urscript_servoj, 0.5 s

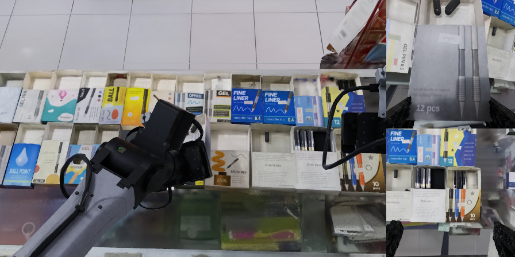R joints -6 77 72 -59 -2 -5, 316 -258 206, 44 -1 -90, -2 -100 0, 94. L joints -28 75 58 -46 4 -42, 270 72 156, 36 -28 -89, 15 -93 35, 67. Camera -16 19 846, 47 6 -88, 3 -100 -5
servoj([-0.1112, 1.3426, 1.2543, -1.0254, -0.0361, -0.0876]) # right
rq_move(1) # right
servoj([-0.4951, 1.3071, 1.0172, -0.8086, 0.0731, -0.7384]) # left
rq_move(74) # left

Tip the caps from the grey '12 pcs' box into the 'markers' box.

servoj([-0.5946, 1.5492, 1.3188, -0.9402, 0.2675, -1.0403]) # left
rq_move(91) # left
